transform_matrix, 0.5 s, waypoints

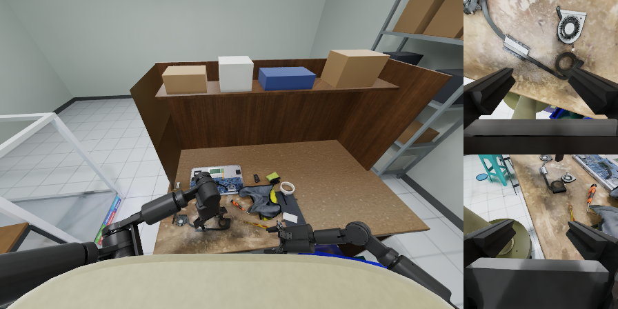R 369 -152 82, 18 69 -70, 97 -25 0, 78. L 451 95 70, 0 -1 -100, 49 -87 0, 78. Base. Camera 117 0 833, 73 0 -68, 0 -100 0
right matrix: 0.178 0.967 0.181 0.369 0.678 -0.254 0.690 -0.152 0.713 0.000 -0.701 0.082; gripper: 0.078
left matrix: 0.873 0.488 -0.001 0.451 0.488 -0.873 -0.006 0.095 -0.004 0.005 -1.000 0.070; gripper: 0.078
base: 0.000 0.000 0.000

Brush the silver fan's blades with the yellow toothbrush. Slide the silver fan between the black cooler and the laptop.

left matrix: 0.872 0.489 -0.001 0.451 0.489 -0.872 -0.006 0.094 -0.004 0.005 -1.000 0.070
base: 0.026 0.002 -0.008
